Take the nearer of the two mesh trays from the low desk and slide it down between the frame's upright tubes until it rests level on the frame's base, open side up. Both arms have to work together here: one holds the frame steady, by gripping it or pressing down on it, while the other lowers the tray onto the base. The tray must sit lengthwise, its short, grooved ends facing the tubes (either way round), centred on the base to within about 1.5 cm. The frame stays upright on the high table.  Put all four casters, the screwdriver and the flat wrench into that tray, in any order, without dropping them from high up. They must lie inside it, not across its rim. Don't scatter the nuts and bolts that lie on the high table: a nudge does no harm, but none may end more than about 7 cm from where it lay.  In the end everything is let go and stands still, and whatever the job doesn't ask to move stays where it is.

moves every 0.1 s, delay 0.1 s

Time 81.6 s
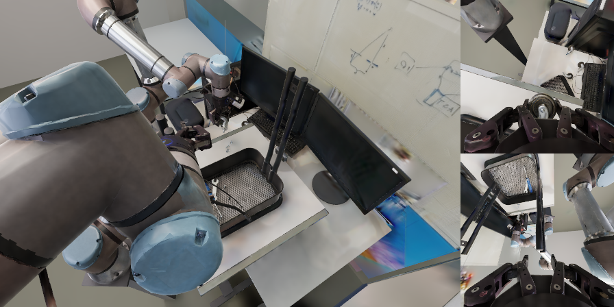C554 R466591332473545585405500470055 L489706444500600500569500572061

L505454428500502500490
L505450422
L504461439
L504461437
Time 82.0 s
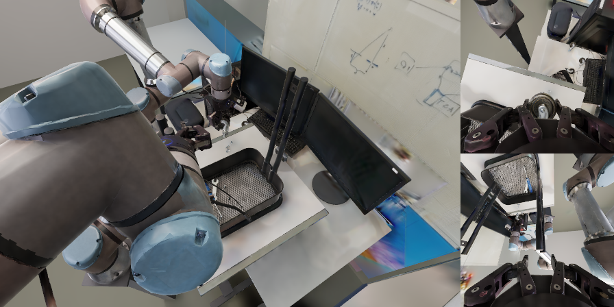C554 R466591332473545585405500470055 L490695427501600500570499571061

L504460435
L505456429500501500490
L505452423
L504462440
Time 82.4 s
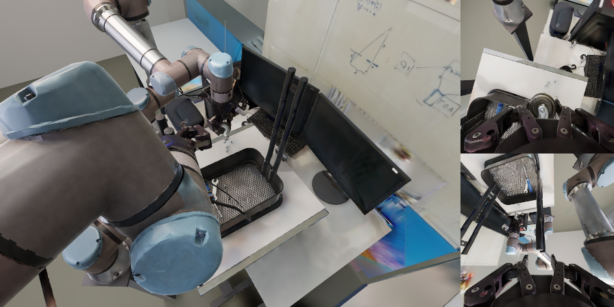C554 R466591332473545585405500470055 L491685412501600500570499571061

L503467446
L502471453500501500490
L502479465
L501486476
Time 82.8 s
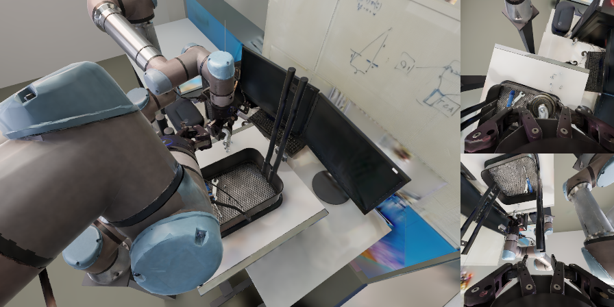C554 R466591332473545585405500470055 L492677399501600500571499571061

L500493486
L500497492
L500499496
L500500497
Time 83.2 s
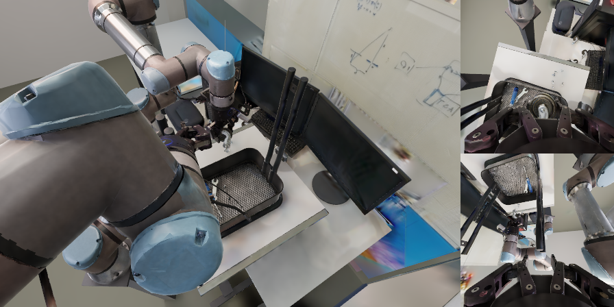C554 R466591332473545585405500470055 L492675396501600500571499570061

hold
hold
hold
hold
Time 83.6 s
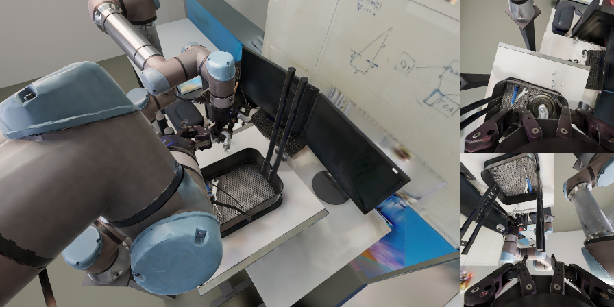C554 R466591332473545585405500470055 L492675395501600500571499570061

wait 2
L505506496
L518521482
L537544464
L556571446
L570599433
L558585445
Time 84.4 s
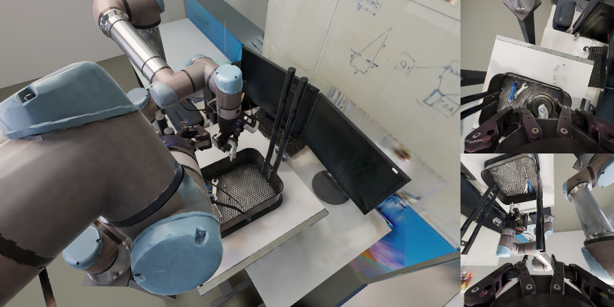C554 R466591332473545585405500470055 L502687386501600500571499570061

L560600445
L556607450
L543586463
L538586467
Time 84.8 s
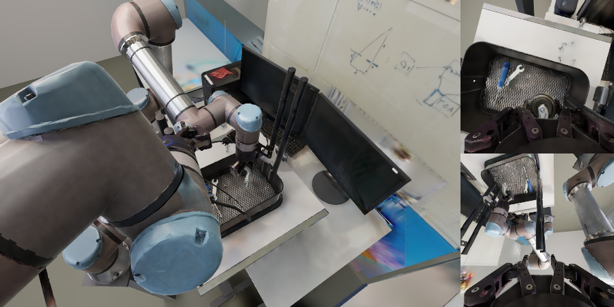C554 R466591332473545585405500470055 L516711373501600500571499570061

L529569477
L520549484
L513531491
L507517495
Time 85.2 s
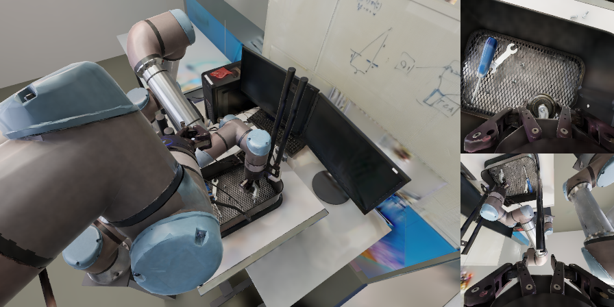C554 R466591332473545585405500470055 L522726368501600500571499570061

L504508498
L502503499
hold
L500498501
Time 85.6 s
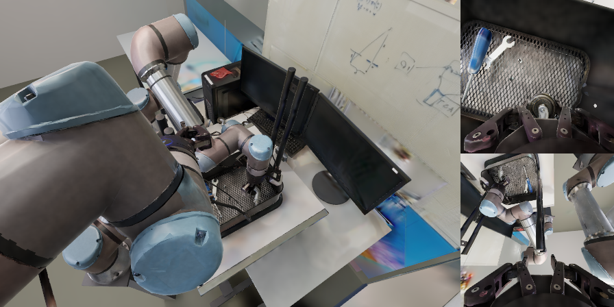C554 R466591332473545585405500470055 L523729367501600500571499570061

L499497501
L499497501
L499497501
L499497501
L499498500
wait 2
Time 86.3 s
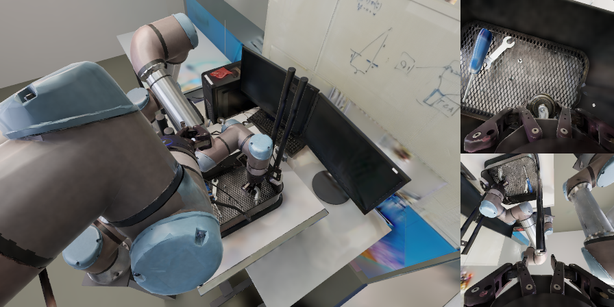C554 R466591332473545585405500470055 L523728367501600500571499570061

hold
hold
L500501500500500500514
L500501500500500500509
L500501500500500500509
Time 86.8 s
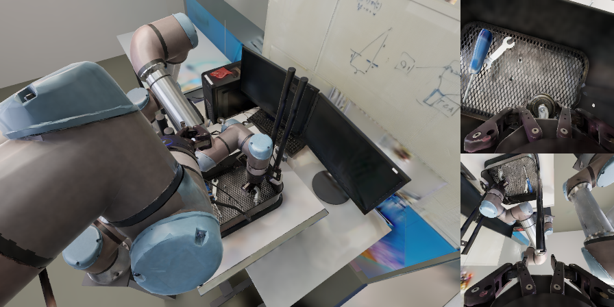C554 R466591332473545585405500470055 L523728367501600500571499570061

L500500500500500500509
L500486500500500500508
L499472500
L490454503
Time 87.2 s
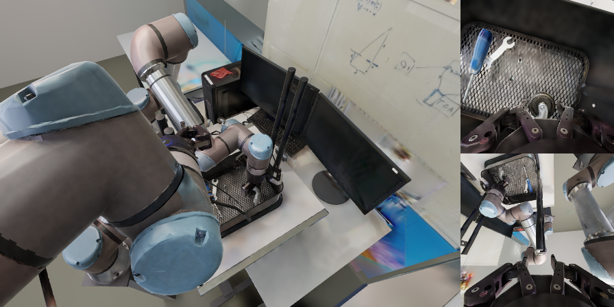C554 R466591332473545585405500470055 L523727367501600500571499570070

L481439505
L466435511
L453434516
L448436526499498499510
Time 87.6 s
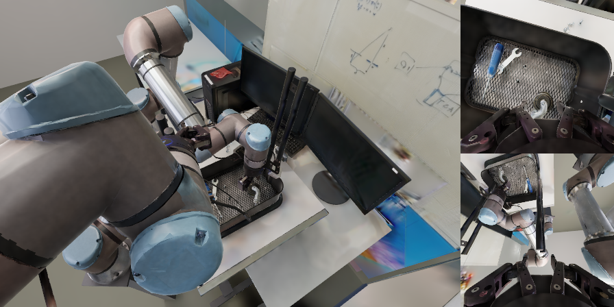C554 R466591332473545585405500470055 L518713369501600500571499570070

L447437535498497498510
L458440548497493495510
L469442558496491493510
L481445567495488491500
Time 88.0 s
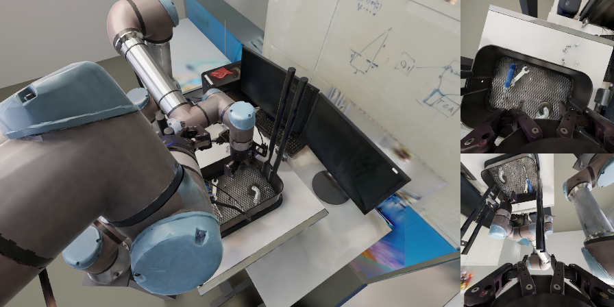C554 R466591332473545585405500470055 L506698377503600498569499573080

L490447572494486490500
L495460557496489492500
L498461558495488492500
L499461559495488491500
